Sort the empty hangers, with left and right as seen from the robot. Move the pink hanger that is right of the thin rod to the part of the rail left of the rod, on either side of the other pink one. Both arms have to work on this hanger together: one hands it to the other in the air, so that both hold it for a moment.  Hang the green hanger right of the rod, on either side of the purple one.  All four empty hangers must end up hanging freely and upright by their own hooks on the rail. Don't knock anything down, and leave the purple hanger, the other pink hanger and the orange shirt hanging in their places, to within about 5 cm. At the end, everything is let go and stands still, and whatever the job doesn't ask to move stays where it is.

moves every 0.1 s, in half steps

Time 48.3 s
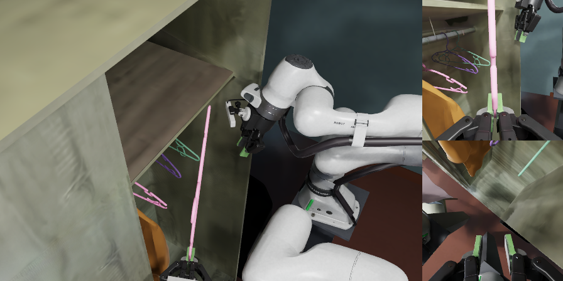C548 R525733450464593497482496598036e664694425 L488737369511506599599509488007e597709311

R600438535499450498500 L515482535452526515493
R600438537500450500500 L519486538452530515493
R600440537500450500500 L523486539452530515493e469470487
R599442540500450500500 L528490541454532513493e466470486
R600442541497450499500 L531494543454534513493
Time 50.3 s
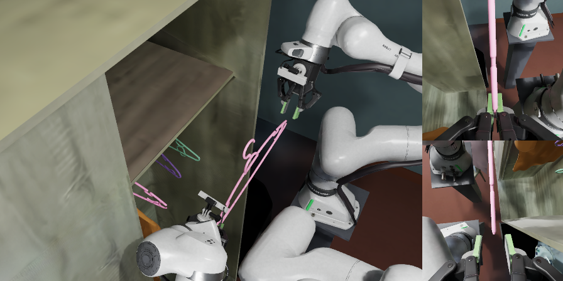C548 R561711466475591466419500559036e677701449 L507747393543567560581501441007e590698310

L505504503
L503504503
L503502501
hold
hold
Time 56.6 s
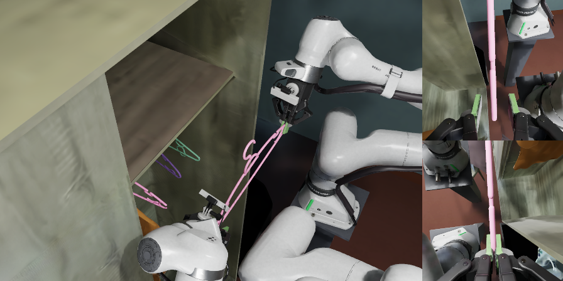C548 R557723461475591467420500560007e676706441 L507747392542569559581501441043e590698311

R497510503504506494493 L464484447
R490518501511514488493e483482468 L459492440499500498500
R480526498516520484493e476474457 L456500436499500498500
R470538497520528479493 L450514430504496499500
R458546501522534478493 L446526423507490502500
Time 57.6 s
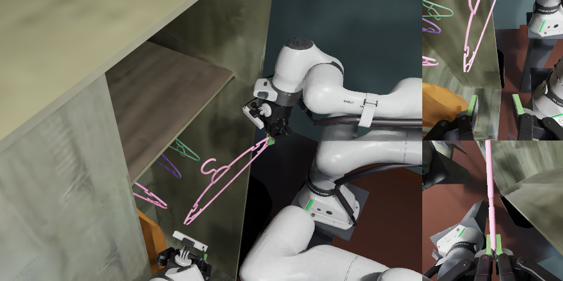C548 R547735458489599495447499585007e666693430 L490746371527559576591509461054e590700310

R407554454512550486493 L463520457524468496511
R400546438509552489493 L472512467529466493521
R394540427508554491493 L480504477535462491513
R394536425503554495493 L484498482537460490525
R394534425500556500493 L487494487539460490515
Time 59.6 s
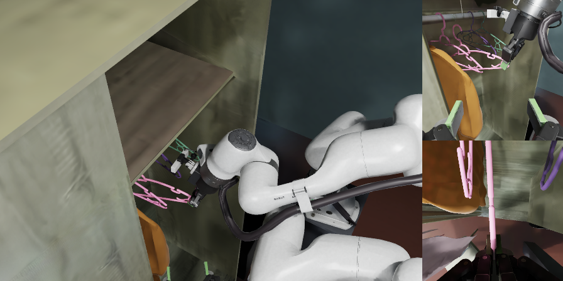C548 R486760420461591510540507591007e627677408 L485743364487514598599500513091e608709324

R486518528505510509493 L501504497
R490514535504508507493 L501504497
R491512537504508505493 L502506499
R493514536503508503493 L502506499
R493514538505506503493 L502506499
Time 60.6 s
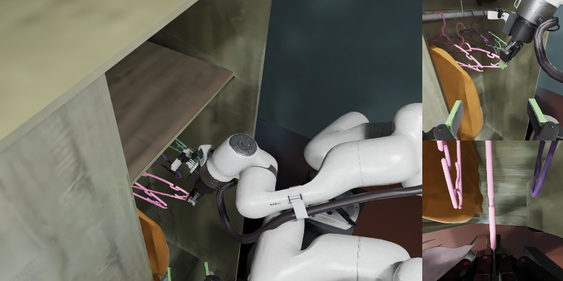C548 R484762424457589515545507589007e627681404 L485744364487514598599500514091e609710324

hold
hold
hold
hold
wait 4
R489506504498498501493
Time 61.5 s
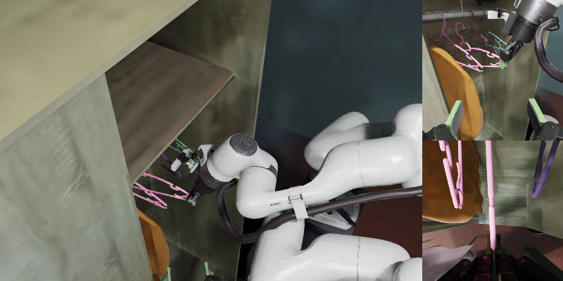C548 R484762424457589515544506590007e626681403 L485744364487514598599500514091e609710324

R476514510501498502493
R457520522502498506493
R439526532504498507493
R428520538504498507493
R423510535502496508493
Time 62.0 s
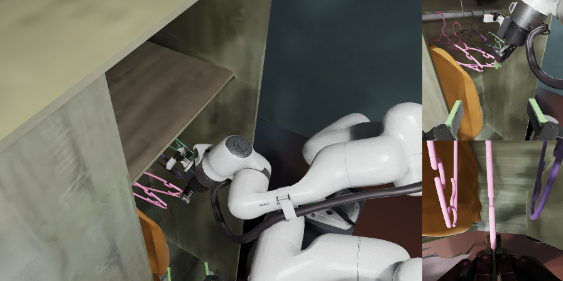C548 R477765430453587517542505590007e619679403 L485744364487514598599500514091e609710324

R423498527499496509493
R425490522497496511493
R436480516497494511493
R445472511497494511493
R456464508499494511493
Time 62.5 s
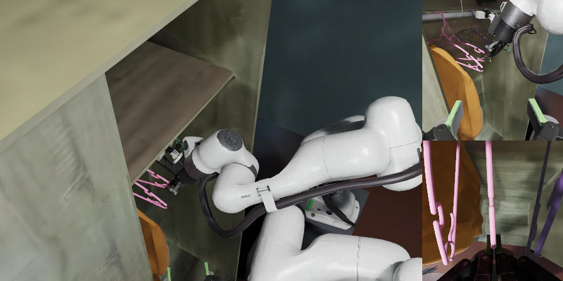C548 R468763436447583517540507591007e609675404 L485744364487514598599500514091e609710324

R464458505501496510493
R475460506504496511493
R482462508508498512493
R491472505508498512493
R499482503510498511493
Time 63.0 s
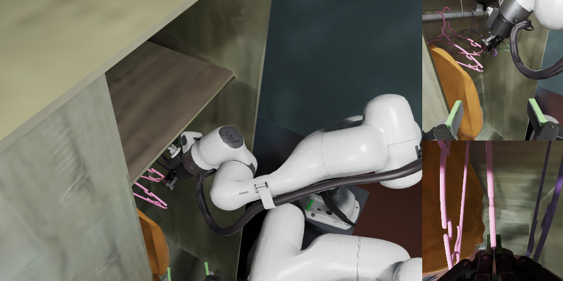C548 R463757438441579518538507592007e608674405 L485744364487514598599500514091e609710324

R513488500511498507493
R525492498509498503493
R533494498508500499493
R537490497508500498493
R539496496504500494493
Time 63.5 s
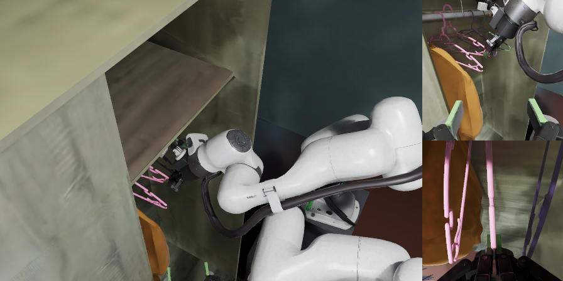C548 R467757437440577519536504593007e613676404 L485744364487514598599500514091e609710324

R538500494504502492493
R528500497502502493493
R525502498503504495493
R521506501503504497493
R521508501
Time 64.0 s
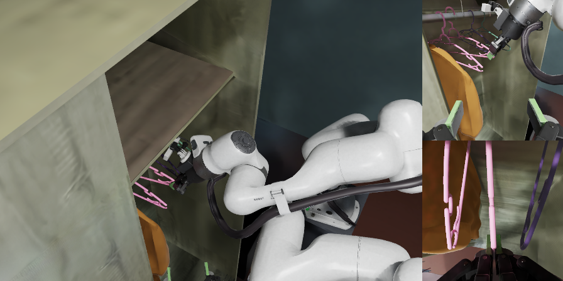C548 R471758435442579519534502594007e618678404 L485744364487514598599500514091e609710324

R517506501
R515508500501504497493
R511510501
R511514501501504496493
R508512499
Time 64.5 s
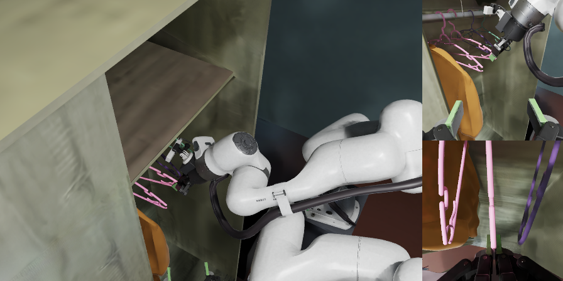C548 R473760436443579520534501594007e619678404 L485744364487514598599500514091e609710324

R508510498
R505506496
R505506496
R505506496
R505506496
R503504497
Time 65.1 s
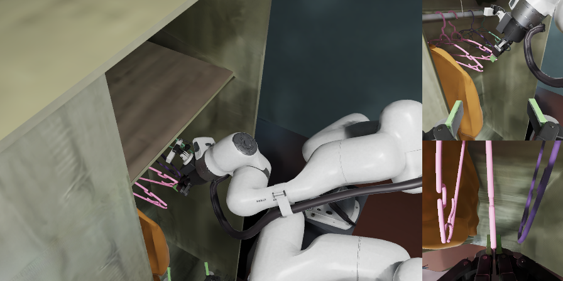C548 R474760435443580520535501594007e619678404 L485744364487514598599500514091e609710324

hold
hold
hold
hold
hold
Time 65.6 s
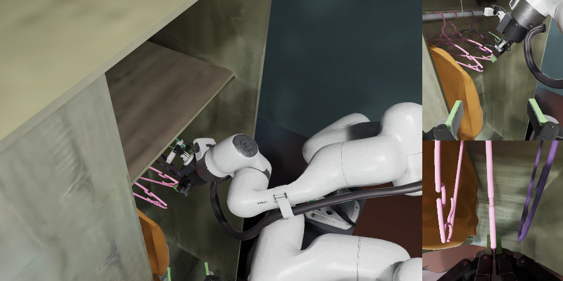C548 R474760435444580521536501593007e619679403 L485744364487514598599500514091e609710324

hold
hold
hold
R500500500500500500516
R500500500500500500516
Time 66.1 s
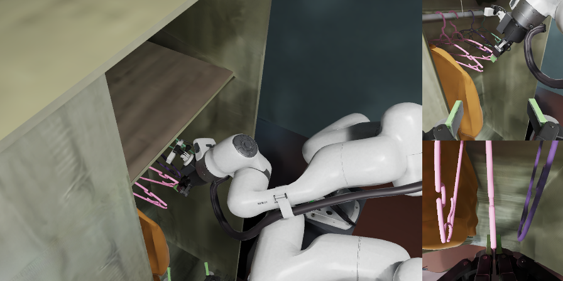C548 R474761435444580521536501593011e619679403 L485744364487514598599500514091e609710324

R500500500500500500515
R496496501501500502507
R496496501
R496496501
R496496501
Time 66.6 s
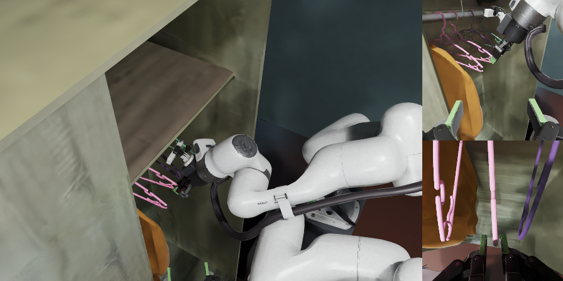C548 R475761435444580521536501593022e619679403 L485744364487514598599500514091e609710324

R496496501
R496496501
R496496501
R497496503
R506494498499500498500
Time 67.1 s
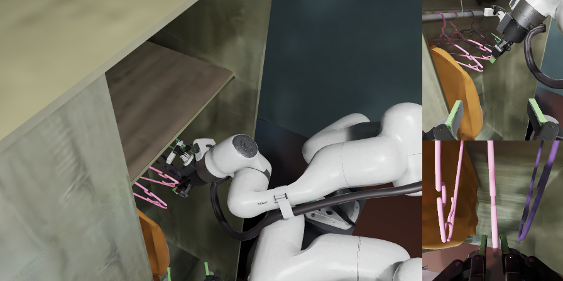C548 R474761435444580521536501593022e619679403 L485744364487514598599500514091e609710324

R515492495
R525486492498500494500
R534482489498500492500
R544480486498500492500
R550478486498500492500
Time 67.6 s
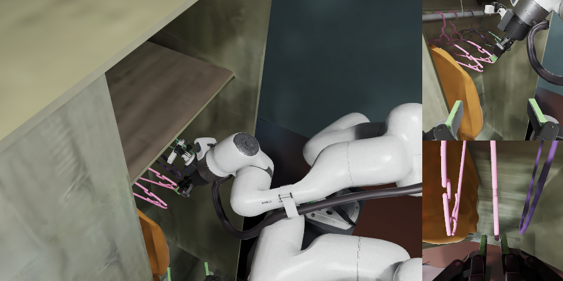C548 R476758433445581520536501593022e623680403 L485744364487514598599500514091e609710324

R559478487497498490500
R566478489496498489500
R580478493494494483518
R591478496493492479518
R597478496492488475534
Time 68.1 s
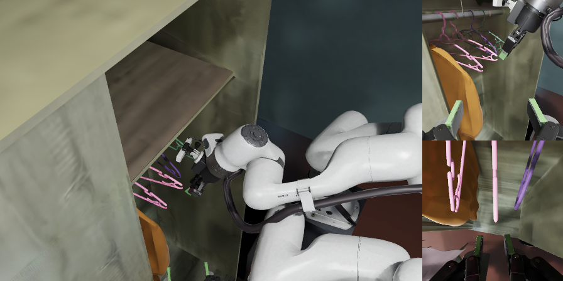C548 R485754430451585517534501594033e633682405 L485744364487514598599500514091e609710324

R599478495492486475525
R589484496493484477527
R579488498496484480518
R557496501498488486510
R539502504499490490500
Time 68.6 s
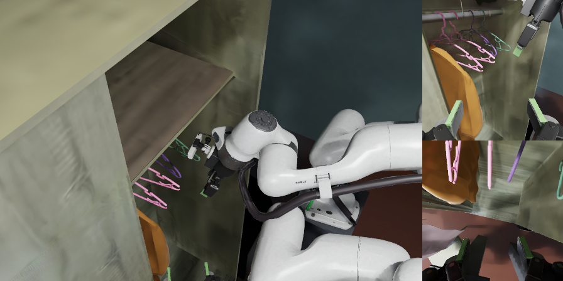C548 R498750429460591512529501596069e642683411 L485744364487514598599500514091e609710324

R527504504499492492500
R523506505498492494500
R520506504498492494500
R520504504498492494500
R517504501499494496500
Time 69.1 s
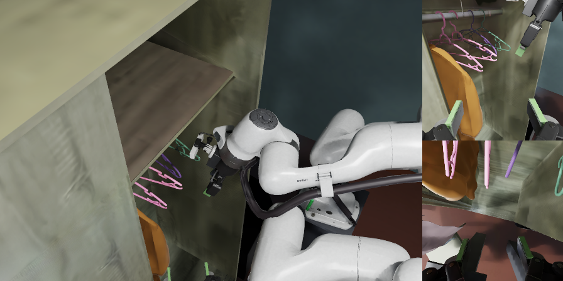C548 R500750430462592511528500596070e644683411 L485744364487514598599500513091e609710324

R510502499
R506502498
hold
hold
hold
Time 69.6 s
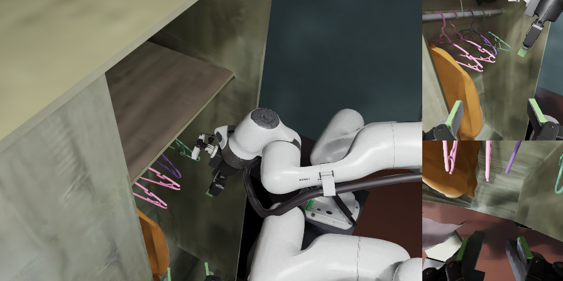C548 R502751430462592510526500597070e645684412 L485744364487514598599500513091e609710324

hold
hold
hold
hold
hold
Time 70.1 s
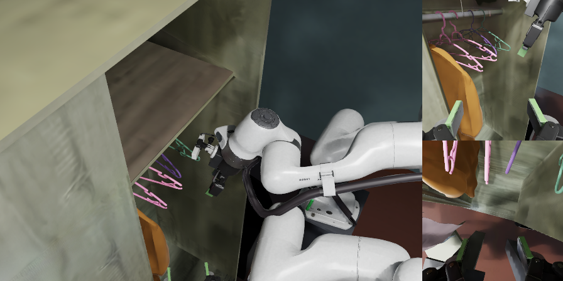C548 R502751430462592510526500597070e645684412 L485744364487514598599500513091e609710324

hold
hold
hold
hold
hold
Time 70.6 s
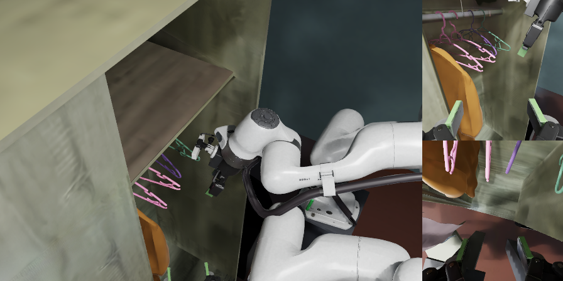C548 R501751430462592510526500597070e645684412 L485744364487514598599500513091e609710324

hold
hold
hold
hold
hold
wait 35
done
